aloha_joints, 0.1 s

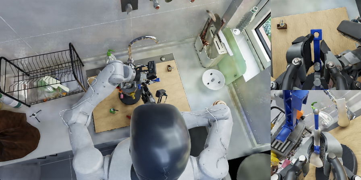R joints -15 -60 -30 -109 33 12 -71, 433 25 153, 88 47 8, 38 -58 -72, 9. L joints -154 64 137 -91 16 -37 -63, 449 -40 244, 6 -81 -58, -100 -7 0, 9. Camera 50 48 1243, 32 1 -95, 1 -100 -1
[-2.685, 1.123, 2.383, -1.589, 0.280, -0.654, -1.095, 0.08, -0.258, -1.054, -0.519, -1.904, 0.575, 0.210, -1.236, 0.07]

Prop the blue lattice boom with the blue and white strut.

[-2.697, 1.130, 2.392, -1.587, 0.283, -0.646, -1.113, 0.00, -0.257, -1.055, -0.521, -1.902, 0.575, 0.211, -1.237, 0.00]
